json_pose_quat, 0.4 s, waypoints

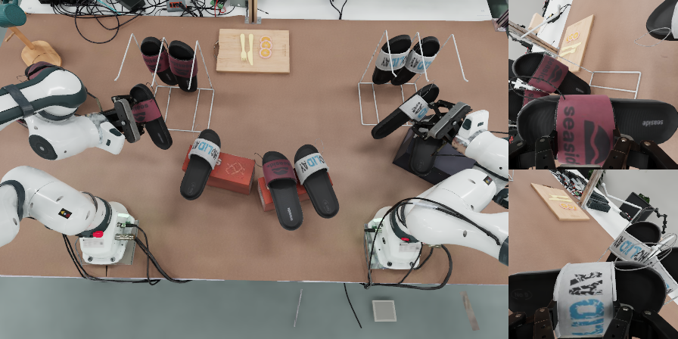R 366 -579 214, 78 38 -51, 62 -60 51, 62. L 331 366 240, 66 -36 -66, -75 -21 -63, 63. Camera -167 -11 1108, 33 0 -95, 1 -100 1
{"right": {"position": [0.366, -0.579, 0.214], "rotation": [0.045, 0.743, 0.448, 0.495], "gripper": 0.062}, "left": {"position": [0.331, 0.366, 0.240], "rotation": [0.101, -0.668, 0.620, -0.399], "gripper": 0.063}}

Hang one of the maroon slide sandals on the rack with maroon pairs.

{"right": {"position": [0.442, -0.596, 0.212], "rotation": [0.156, 0.717, 0.487, 0.474], "gripper": 0.022}, "left": {"position": [0.414, 0.356, 0.224], "rotation": [0.187, -0.663, 0.567, -0.451], "gripper": 0.024}}
